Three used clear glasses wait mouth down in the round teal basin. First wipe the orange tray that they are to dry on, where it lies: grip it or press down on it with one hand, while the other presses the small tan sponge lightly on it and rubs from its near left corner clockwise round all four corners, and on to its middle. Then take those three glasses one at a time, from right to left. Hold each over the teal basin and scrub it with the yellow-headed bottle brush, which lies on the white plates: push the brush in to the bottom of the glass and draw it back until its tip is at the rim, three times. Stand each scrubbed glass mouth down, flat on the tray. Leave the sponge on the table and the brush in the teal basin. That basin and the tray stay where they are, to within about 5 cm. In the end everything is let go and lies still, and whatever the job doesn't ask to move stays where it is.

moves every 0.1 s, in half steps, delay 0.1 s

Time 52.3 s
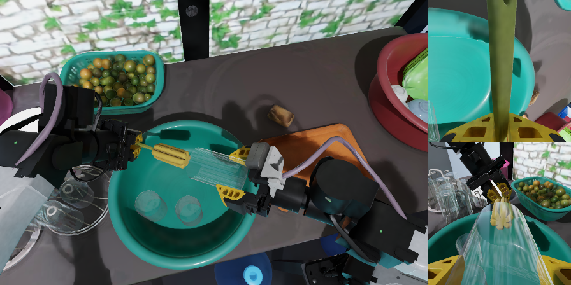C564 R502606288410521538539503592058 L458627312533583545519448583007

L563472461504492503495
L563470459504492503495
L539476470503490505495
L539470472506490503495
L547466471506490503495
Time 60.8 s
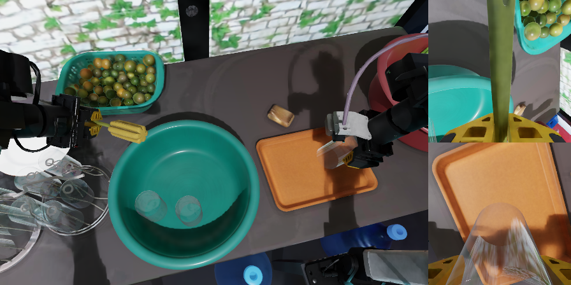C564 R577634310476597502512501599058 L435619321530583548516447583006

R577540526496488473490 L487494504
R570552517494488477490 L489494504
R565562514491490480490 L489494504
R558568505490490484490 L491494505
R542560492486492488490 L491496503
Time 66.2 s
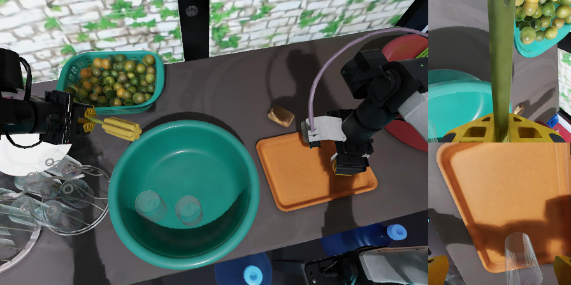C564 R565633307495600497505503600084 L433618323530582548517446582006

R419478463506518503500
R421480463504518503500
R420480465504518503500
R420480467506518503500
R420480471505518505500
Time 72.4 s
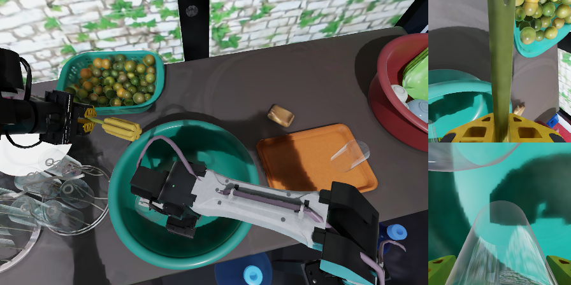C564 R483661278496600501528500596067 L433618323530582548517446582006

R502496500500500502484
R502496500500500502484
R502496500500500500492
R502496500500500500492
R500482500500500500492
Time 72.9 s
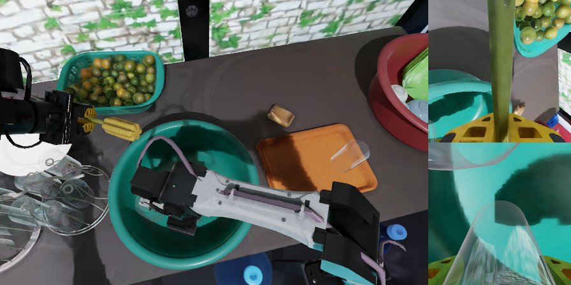C564 R483661278495600501528500596059 L433618323530582548517446582006

R500468500
R499440504503500509490
R493410509505500517490
R486396510508500524490
R488380514512502538490
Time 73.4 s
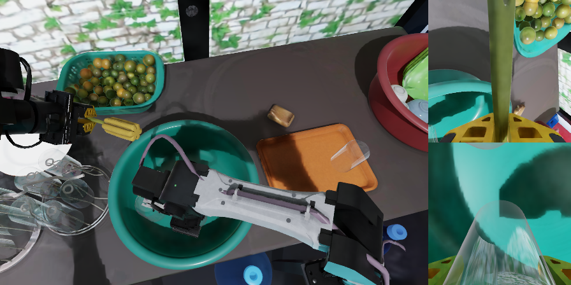C564 R486656277497600501528500596059 L433618323530582548517446582006

R495376519517502549490
R502408514512502536490
R514424512511502532490
R514440512510502536490 L502500498
R524434514512502540490 L505500497
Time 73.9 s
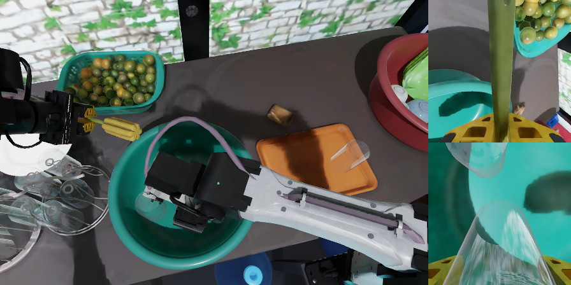C564 R486640279474596509530499595059 L433618323530582548517446582006

R526420514515502547490 L505502495
R522418512517502549490 L509502493
R523428510515500545490 L514504490
R523438510514500543490 L519506485
R522440512513500545490 L519504481
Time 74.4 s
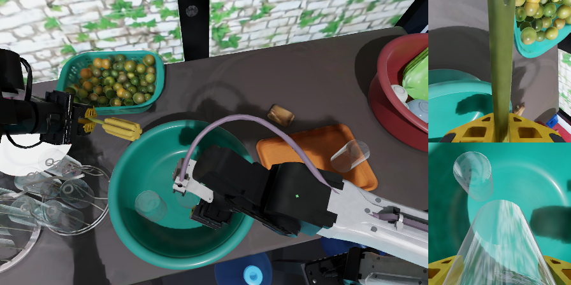C564 R491627282446581521534499594059 L433619323530583548516446583006

R523440510515500545490 L524496477
R523440508515500545490 L528488476
R523442508515500545490 L528486476506500503495
R523446508515500545490 L526490476
R521450507514500543490 L522492479
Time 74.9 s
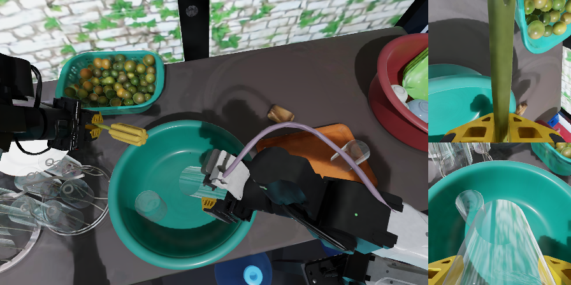C564 R497617285422554532538499593059 L437621320531583547516447583006

R517456505510498536490 L517492480
R514462504507498530490 L515492484
R510464502506498527490 L513490484
R508466501506498525490 L512490486
R508466501506500523490 L510490487
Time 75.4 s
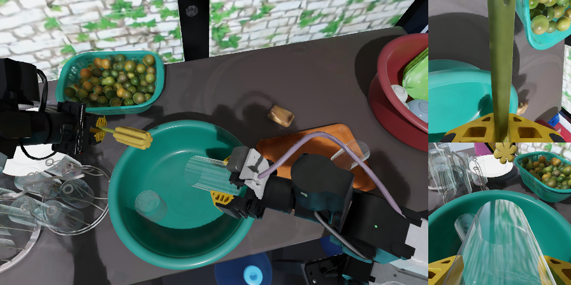C564 R500612287414537536539500592059 L438621319530583547515447584006

R508466503506500523490 L512490488503502505495
R506470503503500517490 L510490487
R506472503503500517490 L510490487
R506470503503498517490 L510490485
R504472503504498515490 L510490485
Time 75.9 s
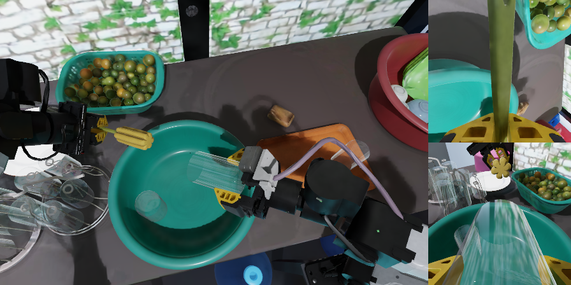C564 R502610288411526538539501592059 L439621318530583547516447584006

R500474500502498511490 L508490489
R498476498501498508490 L505494493
R498476500501498506490 L505496493
R498476500501498506490 L503496494
R498476500503498507490 L501496496
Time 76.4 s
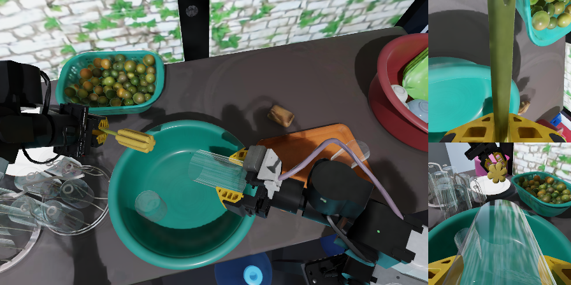C564 R502609288410524538539502592059 L440620317529583547517447583006

R498476500503500507490
R500478502503500507490
R500482502
R498486502
R498488502
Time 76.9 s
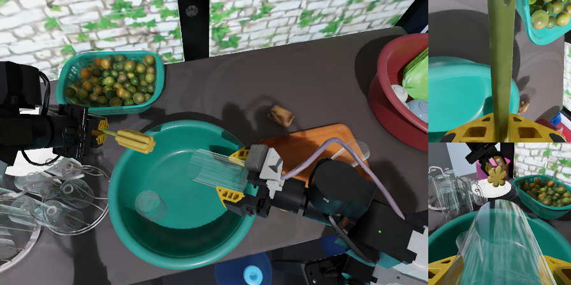C564 R502608288410522537539502592059 L440620317529583548517446583006

R498488502
R498490502
R498490502
R498492500
R500494500
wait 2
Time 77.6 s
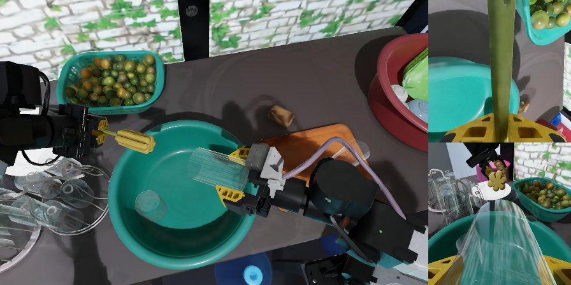C564 R502606288410521538539502592059 L440620317529583548517446583006

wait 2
L519508495502498502495
L536516488501496504495
L554522476501494506495
L557522473501492506495
L553514472499490506495
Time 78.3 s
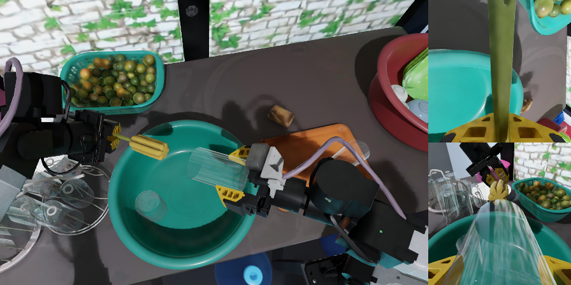C564 R502606288410521538539502592059 L448623314528582549519445581006

L546506475497490506495
L546496477499490504495
L550490476500490502495
L559482473500492502495
L563480472500492500495
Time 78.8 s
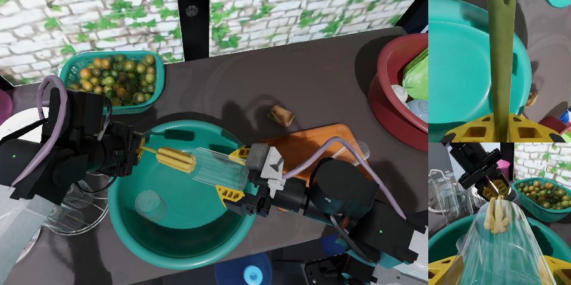C564 R502606288410521538539502592059 L461623308526583550520445581006

L566478470498492502495
L544480481500490500495
L545472483502492500495
L554468480502492500495
L569464476
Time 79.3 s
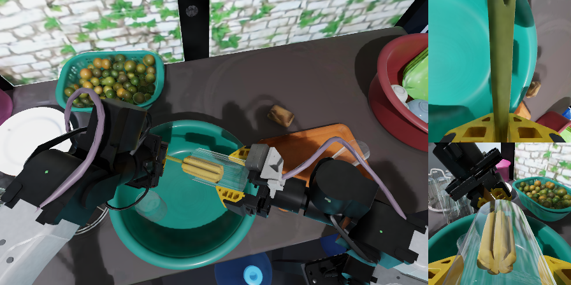C564 R502606287410521537538502592059 L475621302524584549519447582006

L551470486
L533482495502492500495
L524488502500492502495
L509496507
R498502502 L493504517
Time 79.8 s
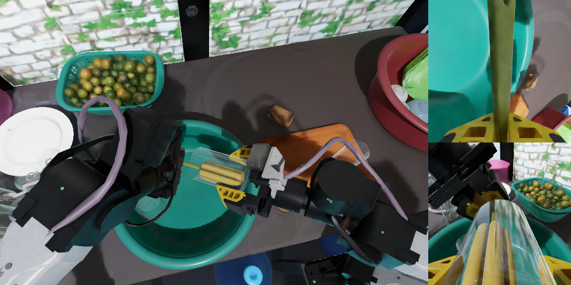C564 R503606288410520538539502592059 L482616298522583551518445581006

R498504502 L467514529
R498504502 L446522536
R498506500 L427532537496504499495
R498506500 L424534533496508501495
R498504500 L427526529498510500495
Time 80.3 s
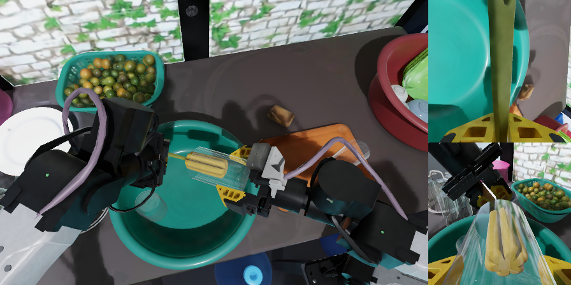C564 R502606288410520538539502592059 L471619304521583552514445582006

L429522527498512500495
L450516520498512500495
L470512513500512500495
L504508501498510500495
L524504492496508499495
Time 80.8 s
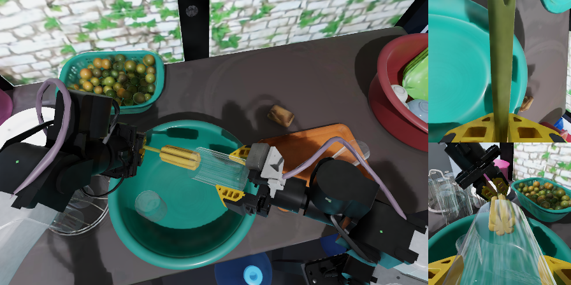C564 R502606288410521538539502592059 L461621308521583552515445582006

L549494482496506499495
L569486472
L576476469
L571468475
L571466475502494500495
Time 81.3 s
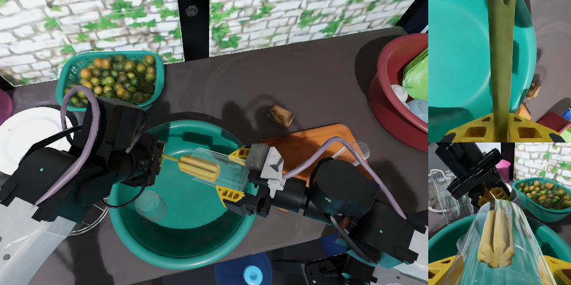C564 R502606287410521537538502592059 L473621302524584549519447582006

L569468476502494500495
L551476488502494500495
L531488499500492500495
L511498510
L496506515
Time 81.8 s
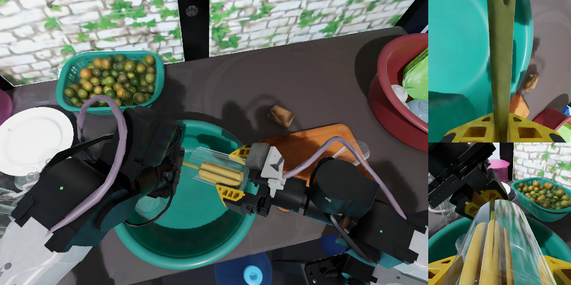C564 R502606288410521538539502592059 L482616298521583552519445581006

L469514528
L448522534
L428532535494504499495
L424530531496506501495
L428526531498510500495
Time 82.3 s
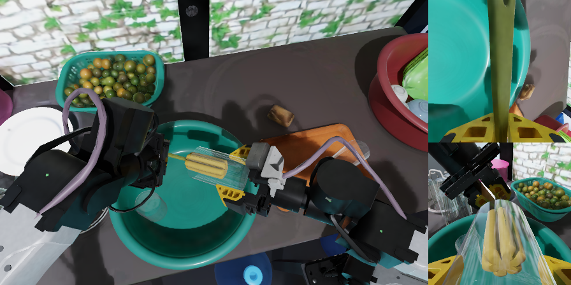C564 R502606288410521538539502592059 L471619304521583552514445583006

L431524530498512500495
L448518520498512500495
L468514513498512500495
L504508501498510500495
L526504492498508500495
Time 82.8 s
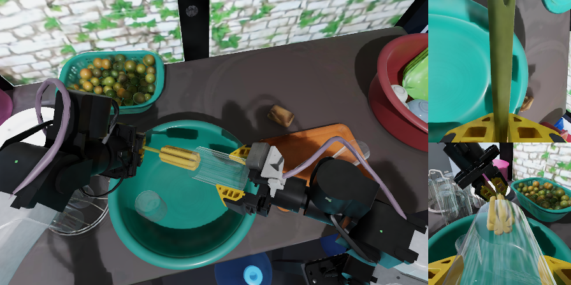C564 R502606288410521538539502592059 L461621308521583552515445582006

L549496482498506500495
L569488474
L573482471
L567472472
L569466472
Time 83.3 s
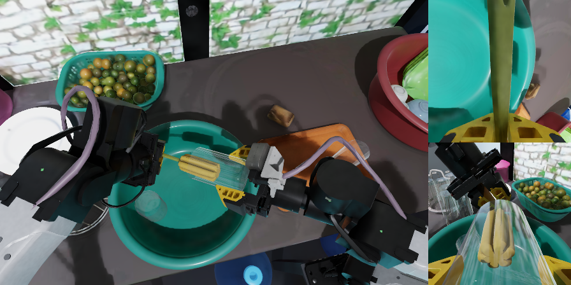C564 R502606288410521537539502592059 L474620302524584549519446582006

L569466474
L551474484
L533486497500494500495
L511498510
L496506515
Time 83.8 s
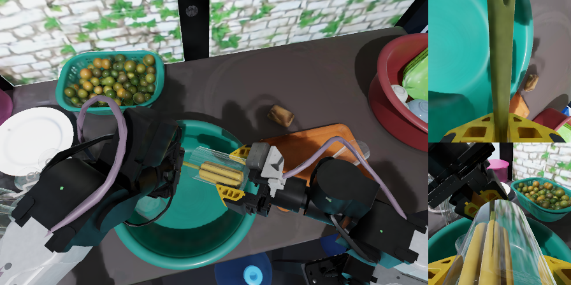C564 R502606288410521538539502592059 L482616298521583551519445581006

L469514528
L448522534
L428532533494504499495
L424530531496506501495
L428524531498510500495
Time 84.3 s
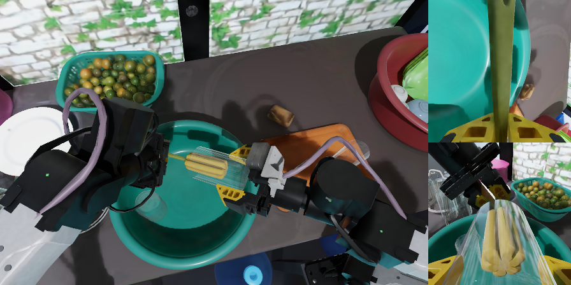C564 R503606288410521538539502592059 L473619303521583552514445582006

L429522529500510500495
R522496499 L429522529500512500495
R545490499498500498490 L429526529498512500495
R559484497 L433526530498512500495
R569482499501494494490 L452524525496512499495
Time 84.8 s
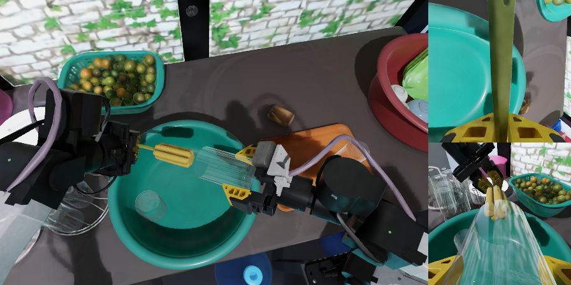C564 R508606289411524540542504591059 L454621310521582553514443581006

R575488502500488486490 L470522522494512499495
R571492501501484482490 L481518519494510499495
R563496500504478476490 L476506523496508499495
R557504501503472470490 L469494528498506498495
R549514508504470464490 L464488533498506498495
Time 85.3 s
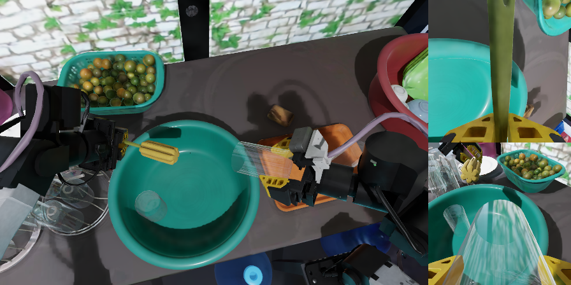C564 R525608293417540538544505590059 L449624312522583551516445582006

R543520513504468464490 L464488533498506498495
R540526516506468462490 L464492533498508498495
R541526521506468462490 L464492533498508498495
R543524523506470462490 L462492533498506498495
R545530525504470460490 L464490533500506498495
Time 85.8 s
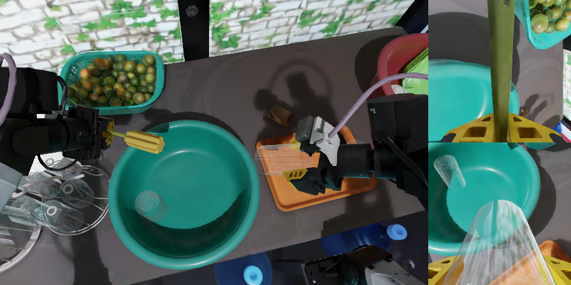C564 R536615297428566524534503594059 L442621317522583551516446583006

R548536528503472458490 L462492533500506498495
R552540530503476456490 L463492531498506498495
R558544531501478456490 L462494533498506498495
R562546530497478453490 L462494533498506498495
R566550529493480452490 L463494531500506498495
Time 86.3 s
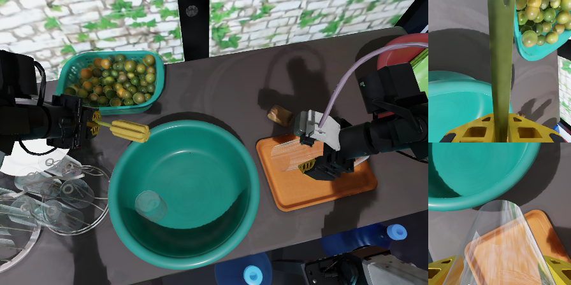C564 R546622303447584513522498598059 L434618322522584550515446583006

R570554529491480452490 L463494531500506498495
R573558528491482454490 L467496527501506496495
R575560526491482456490 L472498526499506496495
R575562522490484458490 L476502521499506496495
R576564520490486462490 L480502521498506498495
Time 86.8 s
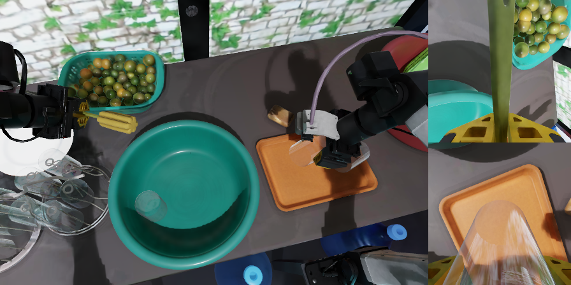C564 R560633311475597505512498599059 L428615326522583551516446582006

R570560515489486466490 L481504517498506498495
R565570512490488472490 L483504518
R558580505488488476490 L484506514
R554586492485490481490 L486508514
R540574478480492485490 L488508512
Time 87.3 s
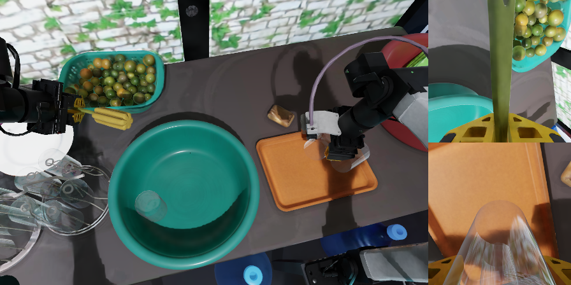C564 R571642318490599506508494600059 L427615327522583551517446582006

R527568472481494491490 L488510512
R515564472485494494490 L488510510
R513568470485496496490 L488510510
R511564467483496495490 L488508510
R511556467482496497490 L488508510
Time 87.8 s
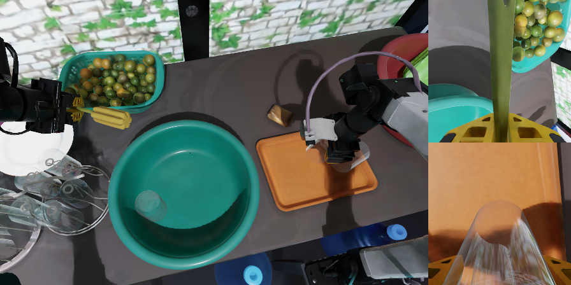C564 R574651320495600505506495600059 L426614327523583550517446582006

R509550467484496498490 L491510509
R509548467484498498490 L497504506
R510546465484498498490 L499498504
R510548465484498498490
R510546465482498497490
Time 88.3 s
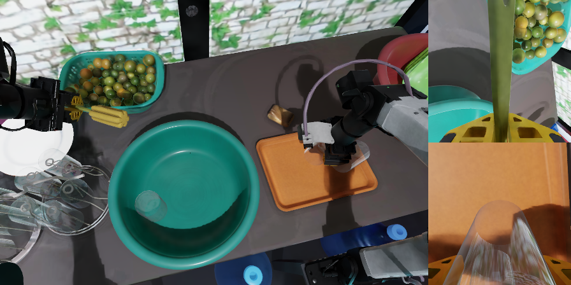C564 R575656320495600506505495600059 L425615329524583550517446582006

R508540465482496497490
R508534465484496498490 L498502500
R507530467484498498490
R508530465484498498490
R507528467484498498490
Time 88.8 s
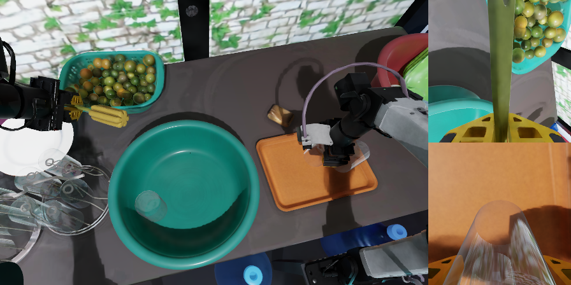C564 R575658320496600505505496600059 L425615329525583549517446582006

R507528467484498498490
R506522473488498498490
R503514482492498499490
R502506490
R501506492
